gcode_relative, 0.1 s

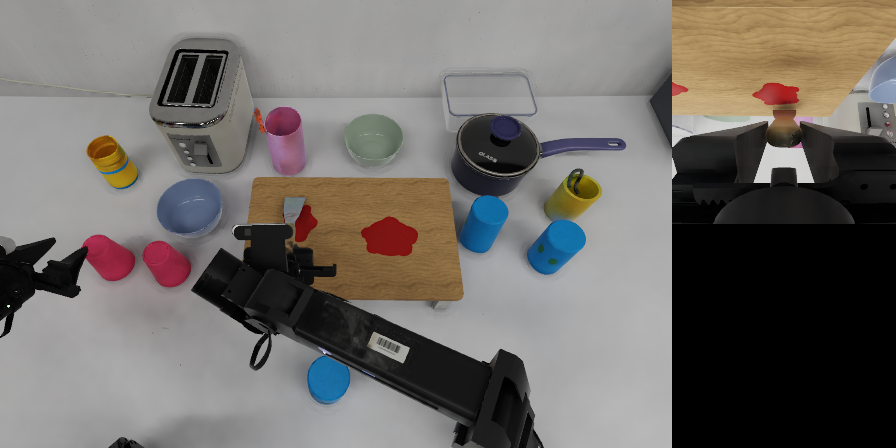R 331 81 163, 76 -2 -65, 2 100 -2, 28. L 318 422 197, 84 -23 -49, 26 97 -1, 55. Camera 43 -12 789, 47 1 -88, 1 -100 -1

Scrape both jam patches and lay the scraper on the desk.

T1 G91 G1 X0.9 Y-0.2 Z4.3 A0.4 B-0.2 C0.0 S0.0
T2 G91 G1 X0.0 Y0.0 Z0.0 A0.0 B0.0 C0.0 S56.2
